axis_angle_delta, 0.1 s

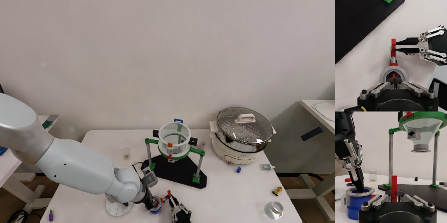R 408 -7 53, 87 50 -1, 50 -87 1, 13. L 377 63 55, 15 -24 -96, -87 -50 -1, 3. Camera 100 -9 833, 76 2 -65, 2 -100 -1

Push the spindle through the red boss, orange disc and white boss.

right position: -0.2 0.4 0.1; gripper: 0.0
left position: 0.0 0.0 0.0; rotation: 0.99 0.13 -0.04 0.1; gripper: 0.0
